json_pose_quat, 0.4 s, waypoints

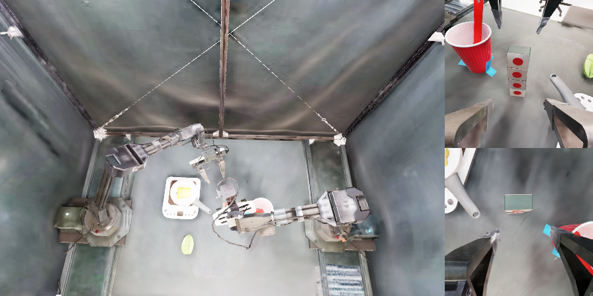R 40 -47 165, 46 11 -88, 33 -94 6, 57. L 160 14 144, -76 -38 -53, -46 89 2, 58. Camera -220 5 1234, 43 -1 -90, 2 -100 2
{"right": {"position": [0.040, -0.047, 0.165], "rotation": [0.013, -0.955, -0.168, -0.244], "gripper": 0.057}, "left": {"position": [0.160, 0.014, 0.144], "rotation": [0.472, 0.209, -0.849, 0.107], "gripper": 0.058}}

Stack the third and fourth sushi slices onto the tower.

{"right": {"position": [0.014, -0.051, 0.201], "rotation": [0.028, -0.956, -0.164, -0.243], "gripper": 0.058}, "left": {"rotation": [0.473, 0.209, -0.849, 0.107]}}
